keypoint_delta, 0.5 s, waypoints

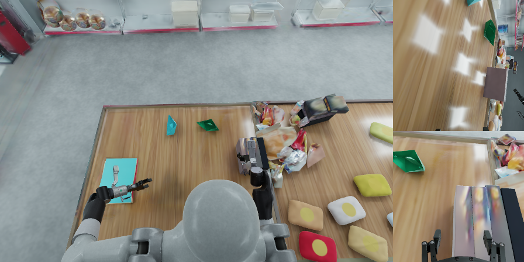R 299 1132 485, 3 64 77, 100 -8 3, 69. L -301 1209 324, 77 49 40, 43 -87 24, 68. Camera 1332, 0 87 50, 100 0 0

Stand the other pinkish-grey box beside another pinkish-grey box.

done
